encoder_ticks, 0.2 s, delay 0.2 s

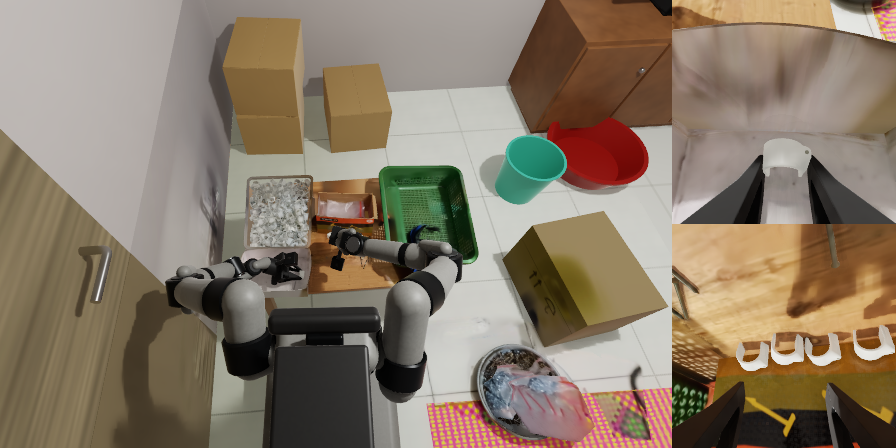R joints -46 29 -80 -89 -72 7 -61, 477 -73 65, 47 -17 -87, 34 94 0, 52. L joints -37 43 -78 -67 24 -26 -38, 359 106 22, -1 -78 -63, -100 0 1, 27. Camera -177 -12 1292, 50 -1 -86, -2 -100 0
1522,2374,1136,1040,1231,2126,1353,52,1623,2539,1159,1282,2319,1753,1613,27

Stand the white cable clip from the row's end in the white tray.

1549,2357,1155,1089,1211,2107,1381,52,1630,2527,1168,1298,2314,1748,1609,24
